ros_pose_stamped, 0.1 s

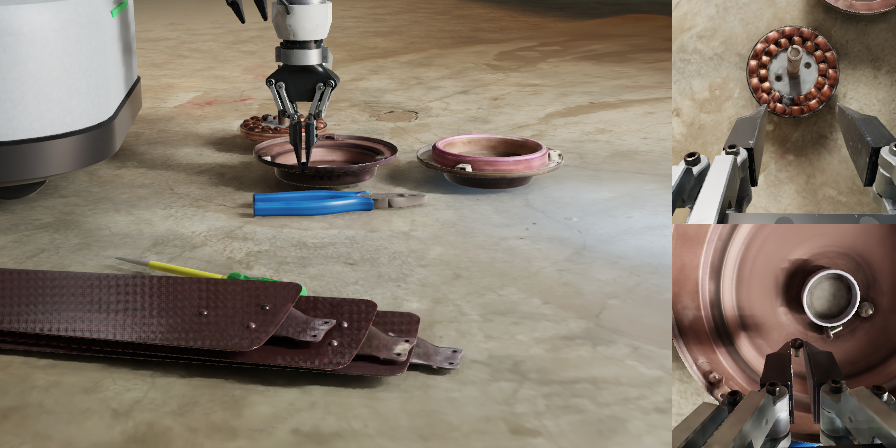R 280 -98 35, 0 0 -100, 97 -25 0, 9. L 217 157 196, 30 -30 -90, -70 -71 0, 45. Camera 228 -1454 363, 7 95 -29, 100 -7 0
right_pose: {position: {x: 0.2805, y: -0.0985, z: 0.0350}, orientation: {x: 0.790, y: 0.613, z: 0.002, w: 0.001}}
right_gripper: {position: 0.0091}
left_pose: {position: {x: 0.2168, y: 0.1573, z: 0.1962}, orientation: {x: 0.902, y: -0.372, z: 0.203, w: 0.084}}
left_gripper: {position: 0.0454}

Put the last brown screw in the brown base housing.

right_pose: {position: {x: 0.2831, y: -0.1008, z: 0.0342}, orientation: {x: 0.790, y: 0.613, z: 0.004, w: 0.002}}
right_gripper: {position: 0.0000}
left_pose: {position: {x: 0.2168, y: 0.1570, z: 0.1963}, orientation: {x: 0.903, y: -0.371, z: 0.202, w: 0.083}}
left_gripper: {position: 0.0462}
